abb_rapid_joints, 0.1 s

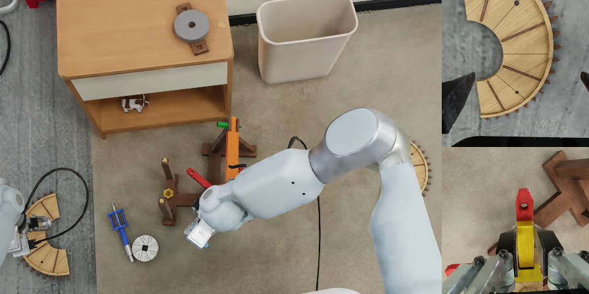R joints 16 84 -102 88 22 -36 -23, 377 59 119, 19 13 -97, 71 67 23, 18. L joints 4 -31 72 -60 74 -46 16, 415 539 87, -1 14 -99, -11 98 14, 99. Camera 97 64 1443, 33 -6 -94, -18 -98 0
T_ROB_R: MoveAbsJ [15.7,84.1,-102.1,88.1,22.1,-35.8,-22.8], vmax, fine, tool0;
T_ROB_R: g_MoveTo 17.7;
T_ROB_L: MoveAbsJ [4.5,-31.2,72.5,-59.7,73.5,-46.3,16.5], vmax, fine, tool0;
T_ROB_L: g_MoveTo 99.4;

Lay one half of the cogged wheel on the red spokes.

T_ROB_R: MoveAbsJ [15.8,83.8,-102.1,87.8,21.9,-35.1,-22.9], vmax, fine, tool0;
T_ROB_R: g_MoveTo 0.0;
T_ROB_L: g_MoveTo 99.3;
